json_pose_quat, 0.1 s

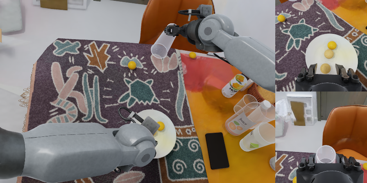R 816 -196 221, 70 4 -71, 6 -100 1, 54. L 428 -56 102, 42 -40 -82, -69 -73 0, 52. Camera 148 203 868, 49 -28 -83, -14 -96 24
{"right": {"position": [0.816, -0.196, 0.221], "rotation": [0.008, -0.925, -0.031, -0.378], "gripper": 0.054}, "left": {"position": [0.428, -0.056, 0.102], "rotation": [0.112, 0.886, -0.353, 0.280], "gripper": 0.052}}

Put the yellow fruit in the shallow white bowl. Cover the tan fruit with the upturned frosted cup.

{"right": {"position": [0.806, -0.131, 0.218], "rotation": [0.029, -0.939, -0.064, -0.337], "gripper": 0.049}}
